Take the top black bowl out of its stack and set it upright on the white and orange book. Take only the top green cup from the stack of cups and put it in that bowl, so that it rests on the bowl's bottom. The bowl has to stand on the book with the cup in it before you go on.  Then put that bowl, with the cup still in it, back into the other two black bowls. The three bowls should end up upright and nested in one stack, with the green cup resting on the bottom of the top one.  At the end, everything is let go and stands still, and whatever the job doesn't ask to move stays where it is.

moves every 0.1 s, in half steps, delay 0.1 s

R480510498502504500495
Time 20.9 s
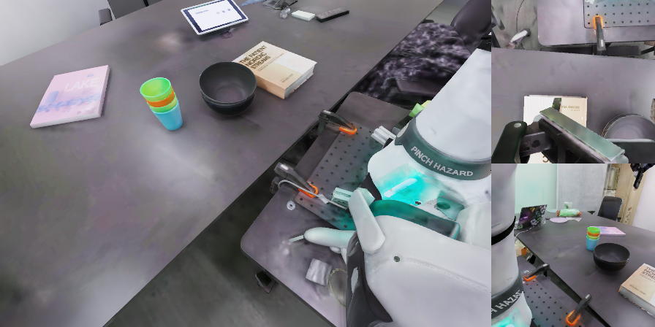C558 R535530382523595480435500424089e586439300

R458520498504508500495
R416540497510518501484
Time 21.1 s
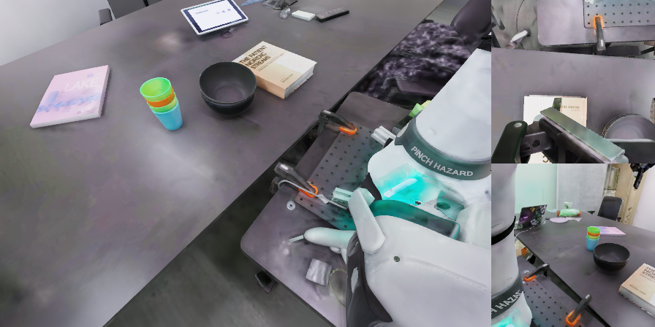C558 R534530382523595480434500425086e585439300

R382558494514528501488
R358572492518540502477
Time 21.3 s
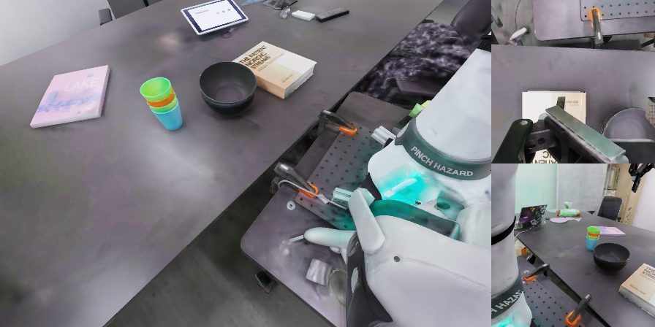C558 R529532382522596482431502427077e584439302

R348580491520548502487
R346582493524554504475
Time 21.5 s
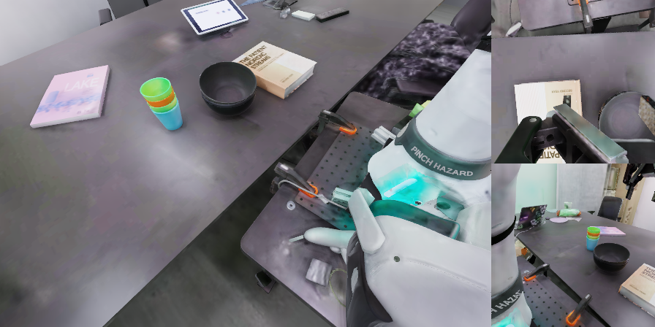C558 R518538381520597486425506434066e580439304

R346580495526558504485
R346576497526562504475
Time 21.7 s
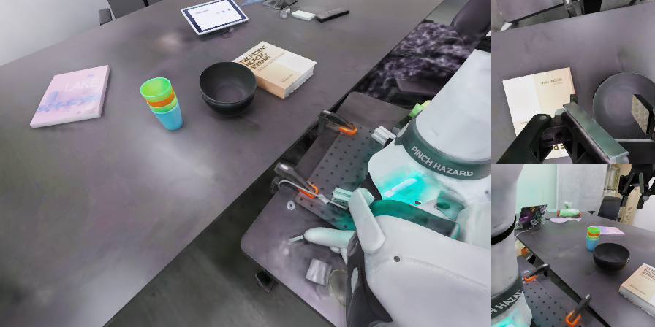C558 R504546380517598491415510448050e573439308

R344572499526562504484
R343574503526560504486
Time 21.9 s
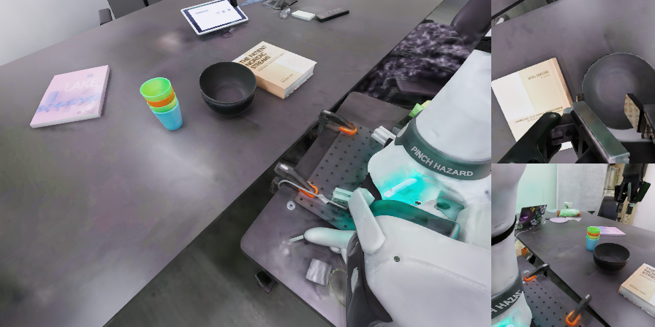C558 R495550379515599495409512459042e569440310

R345580507526558504493
R356596512526554502500
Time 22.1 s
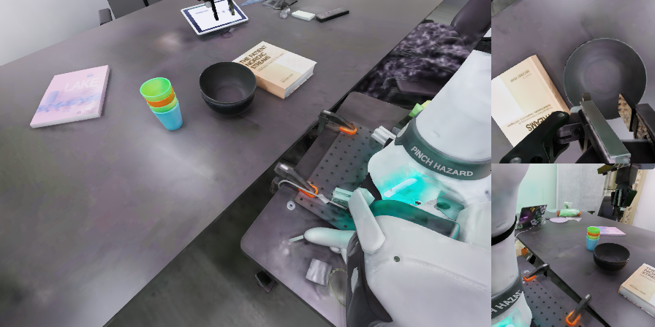C558 R484556378513599499404512474033e563442314

R364608515524548500500
R392618519518536500500
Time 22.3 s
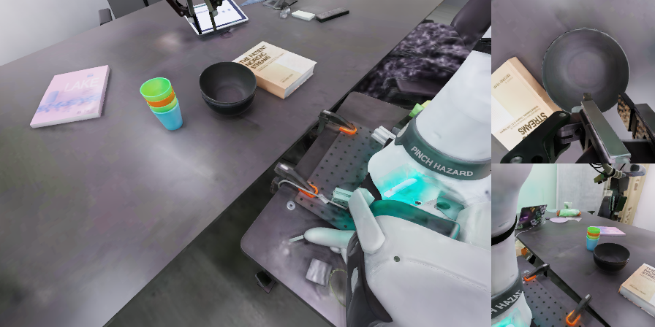C558 R473563377512599503401512488032e556444318

R414622523512526499500
R446606526508516499500
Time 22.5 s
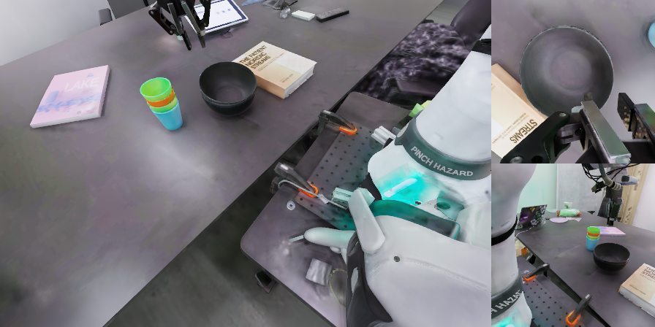C558 R466572377512599506401513498032e549448322

R470586526506510499500
R484550525504504500500
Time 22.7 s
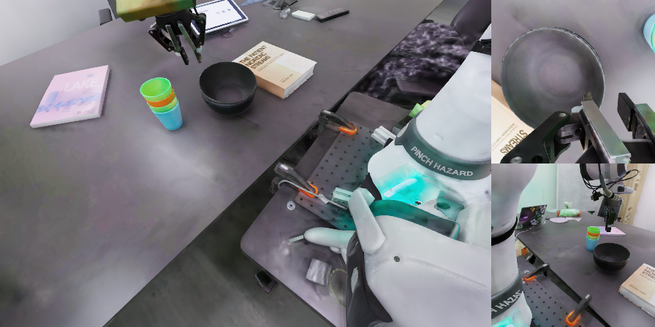C558 R462581378513599506401513501032e543452326

R488518521
R491498517
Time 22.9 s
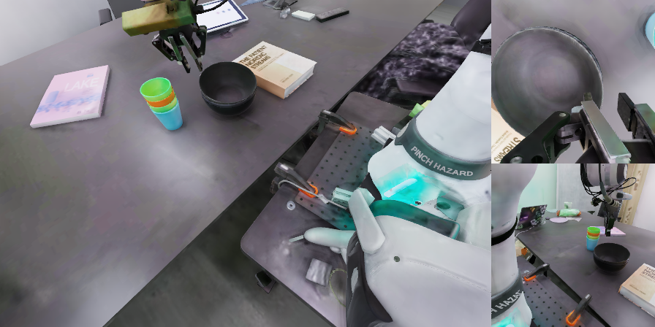C558 R462586379513599506401513502032e540454328

R493490513
R495490512
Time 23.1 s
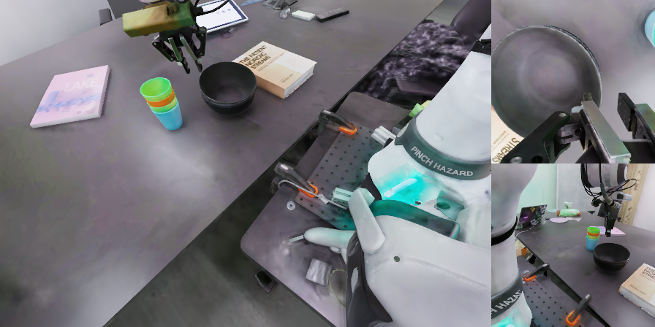C558 R461586379513599506401513503032e540454328

R497494510
R499494510
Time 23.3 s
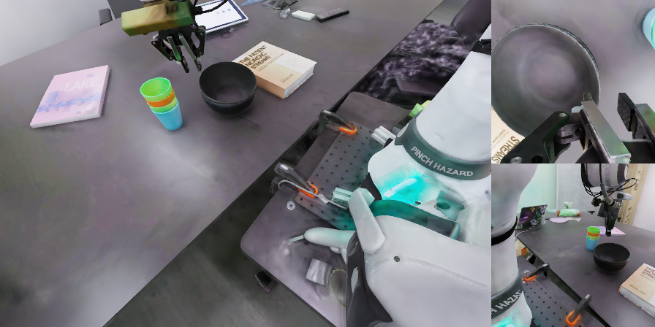C558 R461586380513599507401513503032e540454328

R501496506
hold
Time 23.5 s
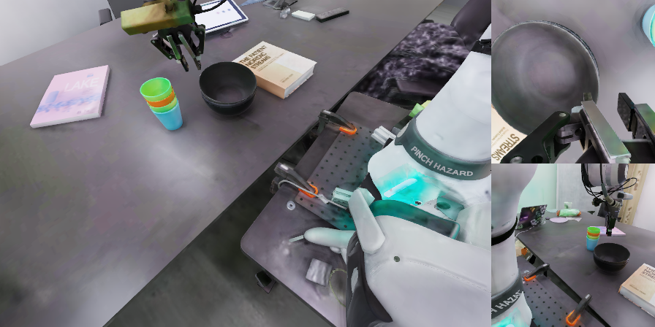C558 R460585380513599508401512503032e540454328

hold
hold
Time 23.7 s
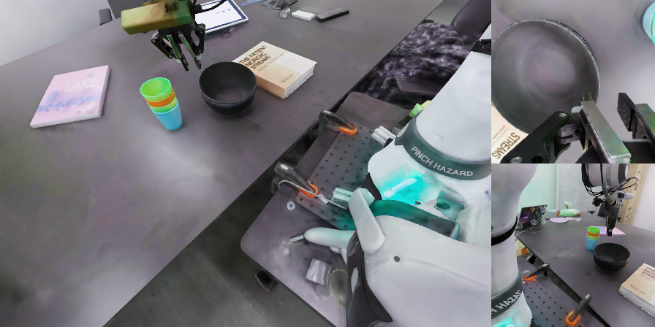C558 R461585381513599508401513503032e540454328

hold
R499528506504502500500
R499556516508502501500
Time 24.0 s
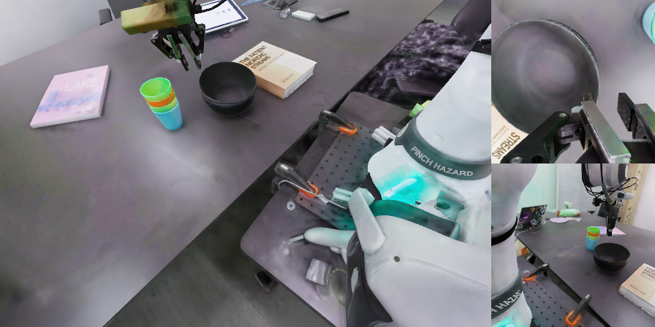C558 R461585381513599508401513503032e540455328

R503578516506500501500
R507594515
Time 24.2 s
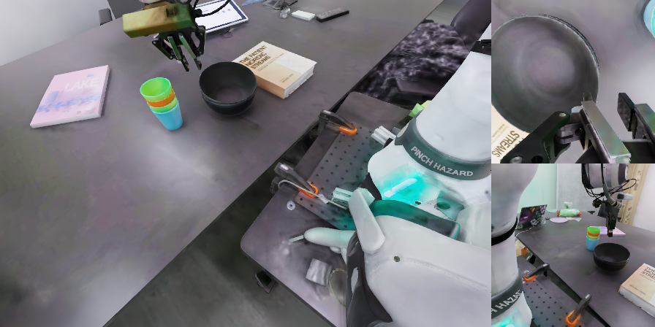C558 R460588382513599511401512504032e538456329

R512574505498500496500
R514546497497500494500
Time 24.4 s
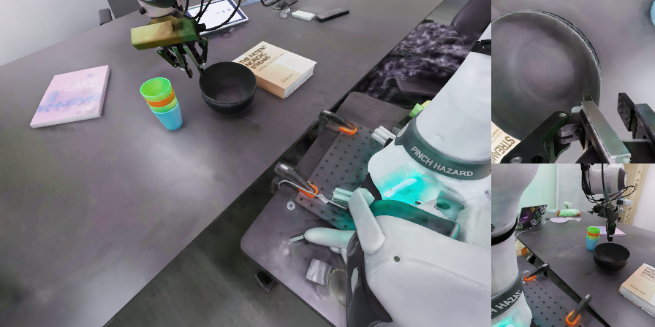C558 R461594383513598511401513504032e536458330

R506520497
hold
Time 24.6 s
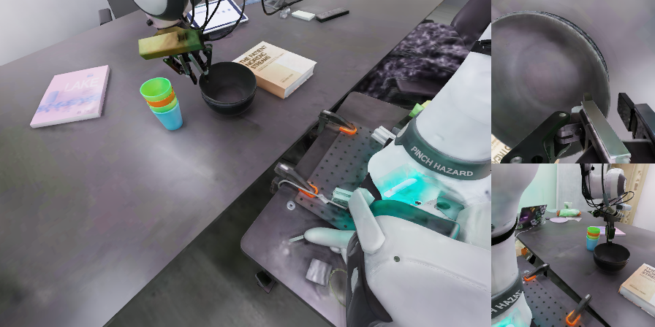C558 R463598383515598510401515504032e535460331

R498500500500500500469
R500500500498500500469
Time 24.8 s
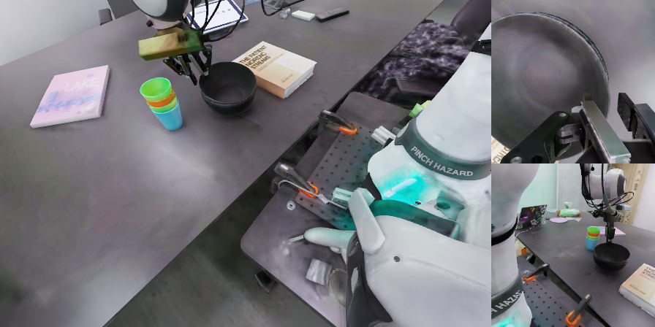C558 R463598383515598510401515504031e534460331

R502502500498500498471
R502502500498500498482
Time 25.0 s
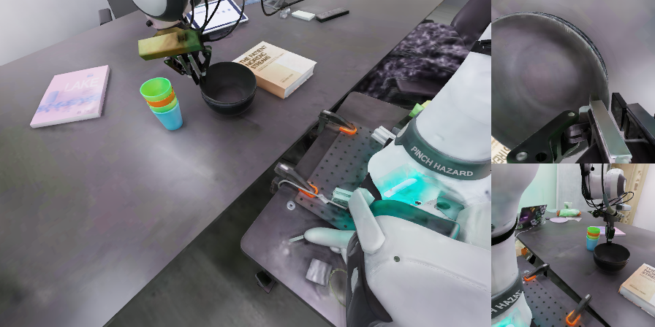C558 R462598383515598510401515504014e534460331

R502502500498500498492
hold
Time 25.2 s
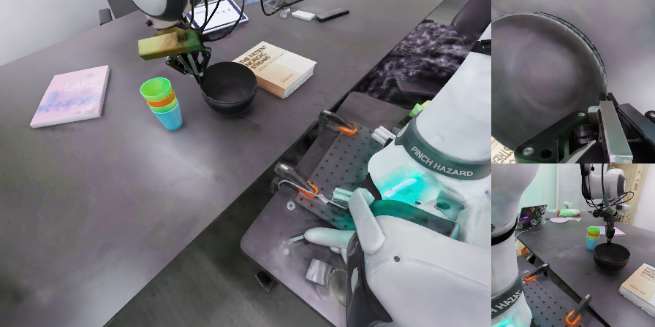C558 R463598383515598510401515504004e534460331

R506478497496500496500
R511454493495500494500
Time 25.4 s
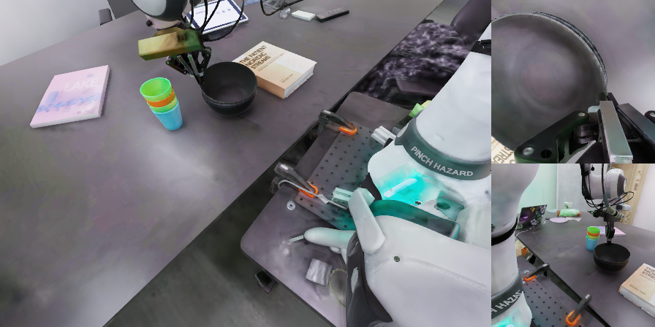C558 R463598383516598510401516504004e534460331

R513410507496500498497
R516372519500500504497
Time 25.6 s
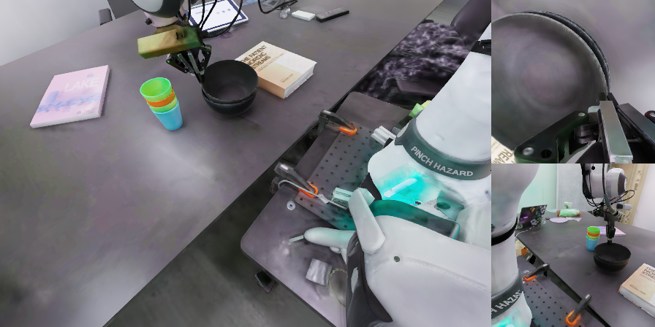C558 R464596383518598510402518504004e535459331

R548378552496498502497
R584398577490498499497
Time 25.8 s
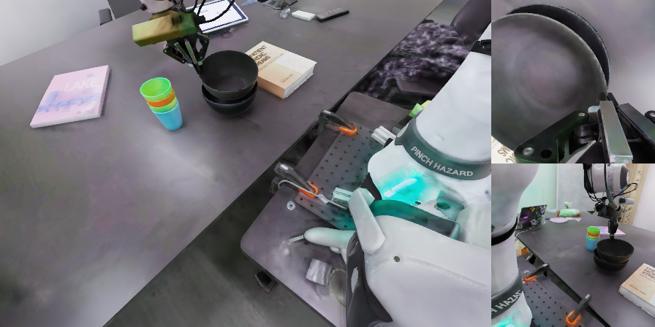C558 R464588386519598511402518505004e537457330

R610448600484498495497
R621488611483498491497
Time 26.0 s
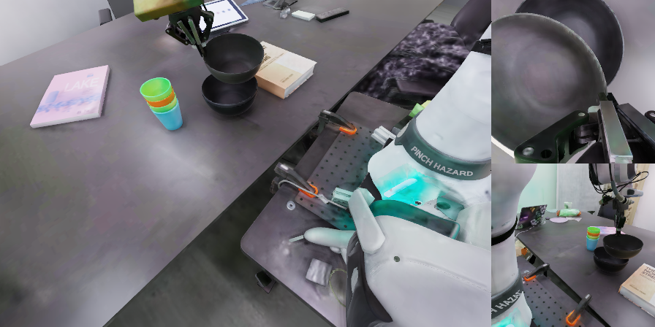C558 R470580392520597510402520504004e542454329

R619516612483498491497
R609528610483498491497
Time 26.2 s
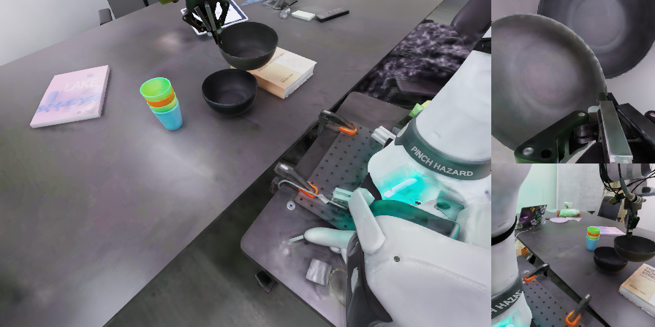C558 R481579402523597507403523504004e545454332

R592534600484498495497
R578538595488498499497
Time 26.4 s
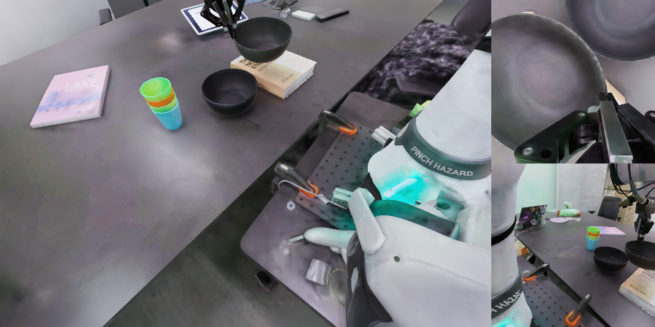C558 R491581411527596504404527504004e545455336

R552542569492498501497
R532546549494498503497
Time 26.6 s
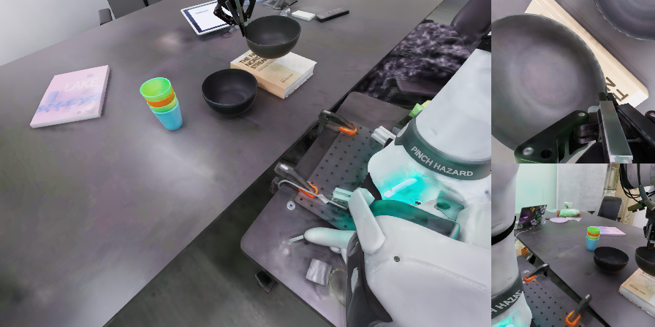C558 R498583418529596502404529503004e545457339

R506534525496498506497
R491522511498496506497
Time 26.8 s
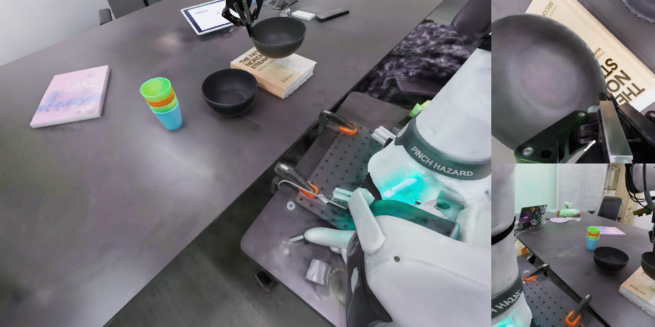C558 R502586422530595500405530503004e545459342

R484510505497496508497
R484502503497496508497
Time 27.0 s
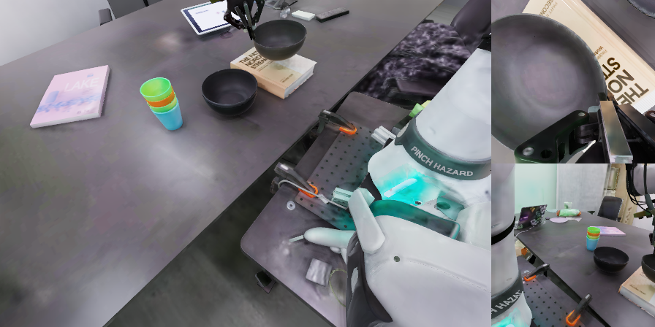C558 R503588422530595500405530503004e544460343

R484500503499498508497
R486500501499498508497
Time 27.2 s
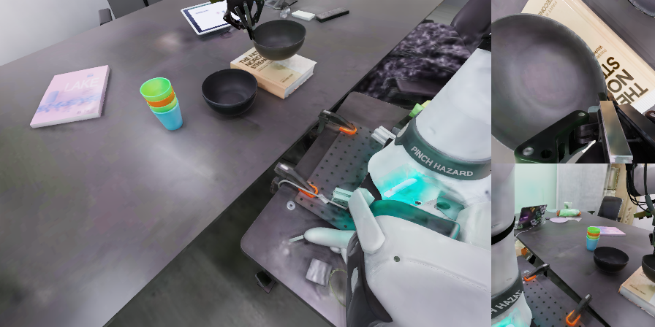C558 R503588423530595500405530503004e544460343

R490500501499498506497
R494500499
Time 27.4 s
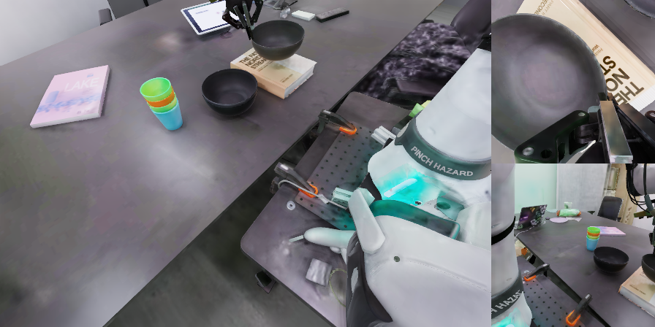C558 R501588423528596500404528502004e544460343

hold
hold
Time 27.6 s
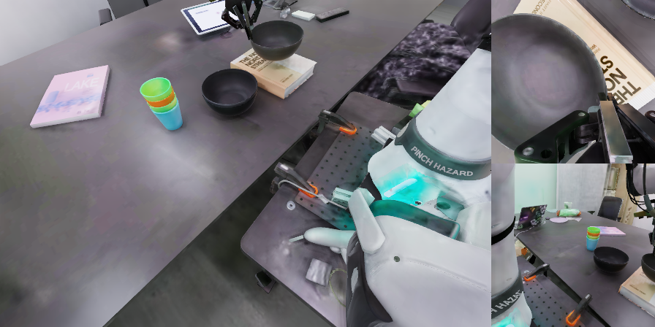C558 R501588423527596500404527502004e544460343

hold
hold
